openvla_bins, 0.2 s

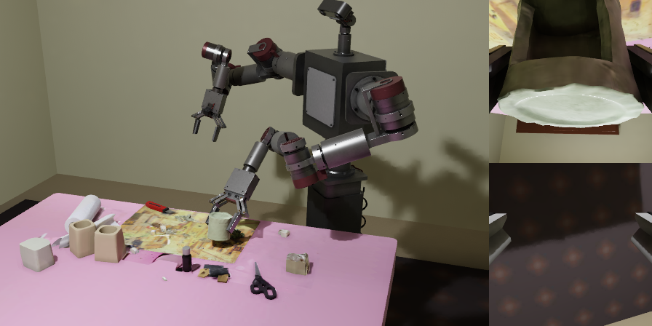R -168 -102 2395, -28 93 23, -86 -35 37, 82. L -80 200 1796, -45 83 -32, 81 22 -54, 70. Camera 869, 0 -94 -34

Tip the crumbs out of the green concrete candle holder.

128 128 128 128 128 128 253 127 133 125 135 121 118 90
